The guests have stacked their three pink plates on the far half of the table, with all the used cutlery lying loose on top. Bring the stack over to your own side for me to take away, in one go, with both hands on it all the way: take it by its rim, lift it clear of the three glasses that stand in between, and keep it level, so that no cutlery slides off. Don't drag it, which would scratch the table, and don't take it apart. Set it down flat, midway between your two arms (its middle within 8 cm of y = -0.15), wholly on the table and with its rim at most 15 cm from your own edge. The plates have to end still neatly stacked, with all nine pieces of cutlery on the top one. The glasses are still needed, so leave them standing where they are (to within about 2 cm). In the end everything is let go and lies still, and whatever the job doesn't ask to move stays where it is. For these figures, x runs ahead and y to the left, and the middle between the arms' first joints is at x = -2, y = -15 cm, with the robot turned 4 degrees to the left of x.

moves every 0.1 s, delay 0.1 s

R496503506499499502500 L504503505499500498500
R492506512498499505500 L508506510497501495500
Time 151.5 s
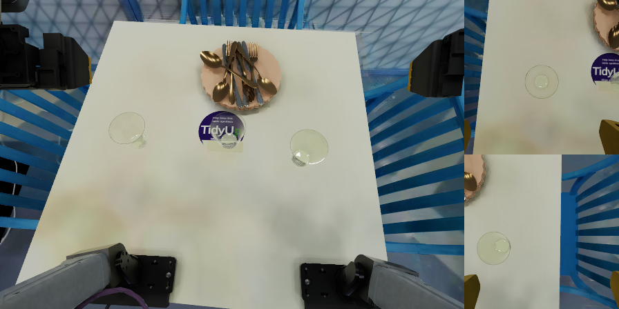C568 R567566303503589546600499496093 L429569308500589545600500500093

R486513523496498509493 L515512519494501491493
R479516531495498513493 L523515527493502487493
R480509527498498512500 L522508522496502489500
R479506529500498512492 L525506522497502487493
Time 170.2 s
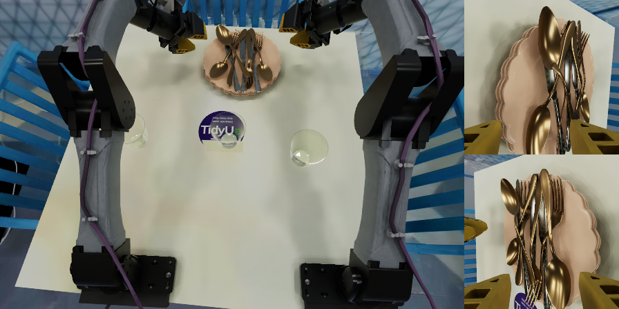C568 R527616380430565528569572504046 L472624382570568522571429494047

R504521504498501497500 L500496497
R505521504498501497500 L500496498
R505521504498501497500 L500496498
R504520503498501497500 L500496497
R504519503498501497500 L500496498
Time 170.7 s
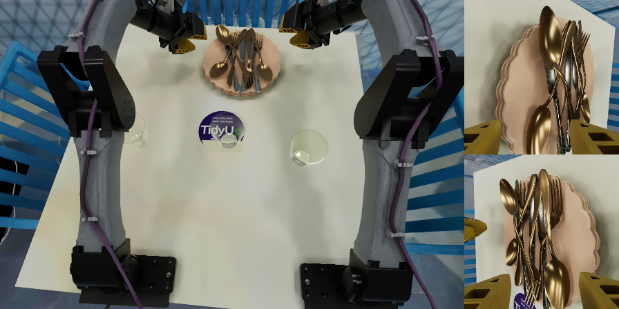C568 R528616380430565528569572504046 L472624382570568522571429494047

R504518503498501497500 L500496498
R504518503498501497500 L500496498
R504528504498503496500 L500498499500500500500
R504538504497504495500 L500500500501501500500
R504546504497504495500 L501510499
R502535506501503495500 L501520499
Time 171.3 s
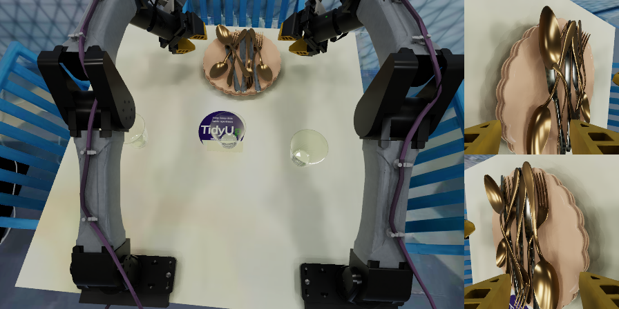C568 R528624379431568525570572499046 L472625382570568522571430494047

R501526510504502496500 L502526498
R500522509505501497500 L503517500
R499518509505501497500 L504506503505501500500
R498520506504501497500 L505503503504501499500
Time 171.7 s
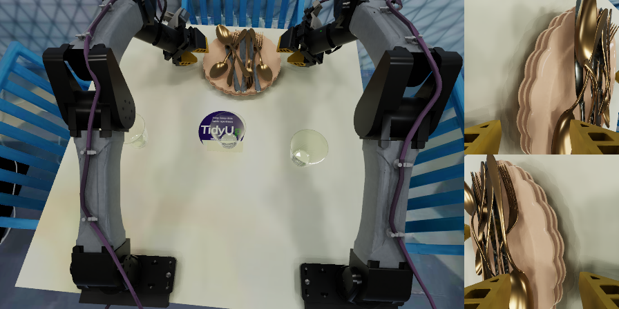C568 R529633379432569526571571498046 L472635380570569520571429496047

R497517506503501497500 L505501502503501500500
R496515506503501497500 L506501501
R495512506504500497500 L507504498
R494515504503500497500 L507508496
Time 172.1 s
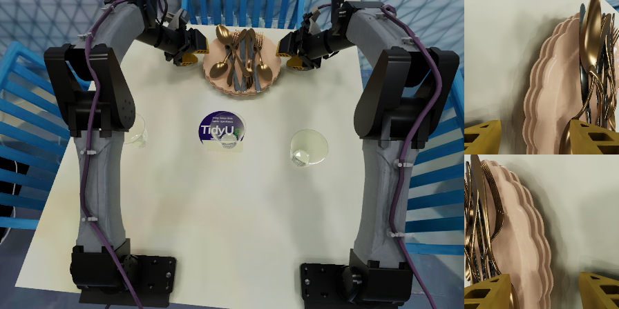C568 R529636380433569527571570498046 L472637382570568522571430494047

R488514501501500498500 L513507494499501499500
R482511501501499498500 L519503494
R478510500 L524501494498502499500
R477511498 L527502492497502499500
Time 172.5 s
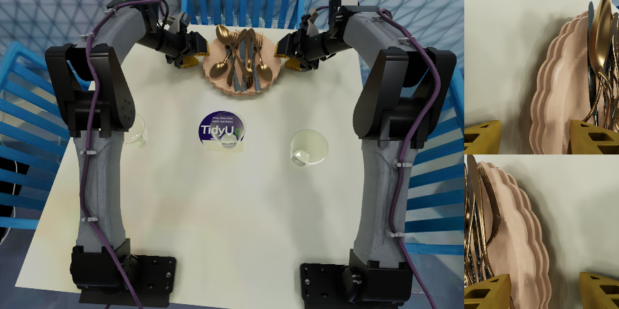C568 R527638381432568528571571499046 L472639382570568523570429493047

R481511498 L526502491496502499500
R485512497499499498500 L521502492496501499500
R487512496 L515503494496500500500
R488513496 L511503495497499500500
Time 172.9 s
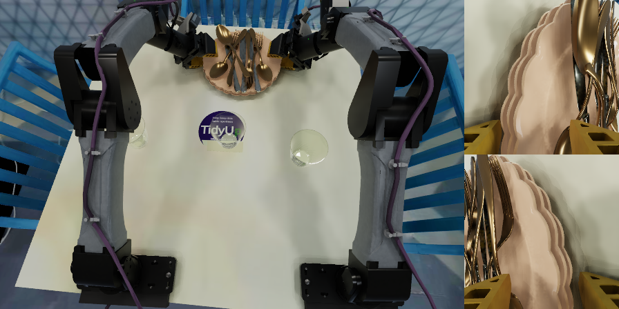C568 R523638381432567528570571501046 L478639381571567520570429491047

R487513496498499498496 L513504495497499500495
R485513495 L515504494497500499495
R487514495499499498493 L513505493497500499493
R490513495499499499495 L513505492497501499500
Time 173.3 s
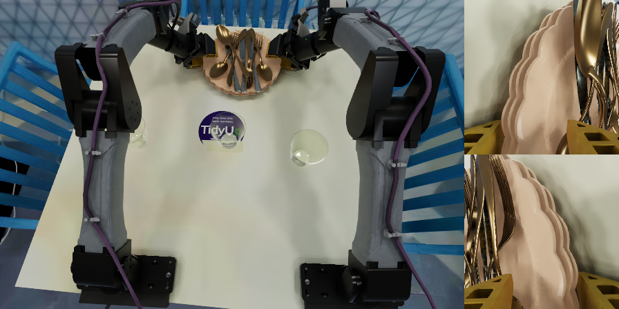C568 R522638381432568528571571501043 L478639381570568521570429492043

R489513495499498499490 L514504492497501498491
R488513494499498499493 L515504491497502498493
R487512494499497500486 L515503491497502497486
R486510494499497501486 L516501491497502497486
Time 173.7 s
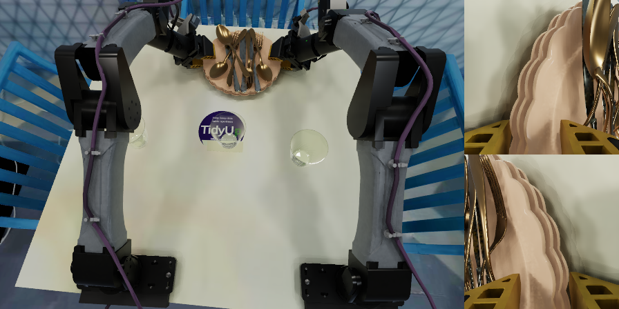C568 R523639381433569529572570500030 L477641382569569522571430493030

R485509494499497501486 L518500490497503496486
R485509494499497501493 L518500490497503496493
R485509494499497501493 L518499490497503496493
R485509494499497500493 L518500490497503496493
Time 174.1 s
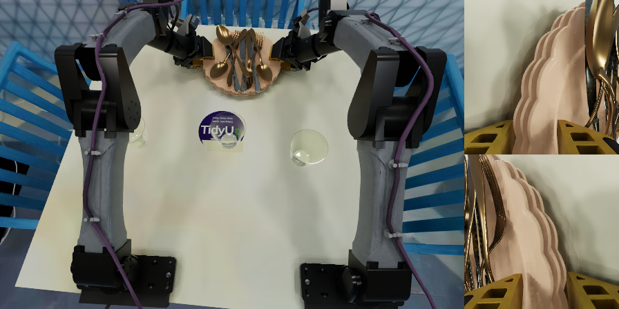C568 R523639381433568529571570500028 L477641382569569522572431493028

R485509494499497500490 L518499490497503496490
R485509494499497500490 L518499490497503496490
R485509494499497501490 L518499490497503496490
R485509494499497500490 L518499490497503496490
